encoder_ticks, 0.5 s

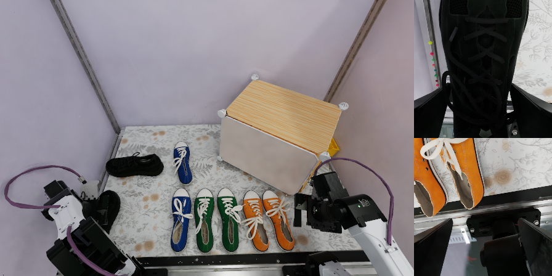R joints 10 49 54 -76 5 21, 130 -282 170, 33 -3 -94, -18 -98 -4, 86. L joints 48 81 54 -48 12 43, 185 489 90, 33 4 -94, 6 -100 -2, 77. Camera -110 64 894, 66 -1 -75, -2 -100 0
2161,2604,2658,1180,2101,2284,86,2589,2969,2657,1504,2187,2535,77

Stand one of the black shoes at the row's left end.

2161,2604,2658,1180,2101,2284,87,2594,2995,2683,1527,2248,2556,37
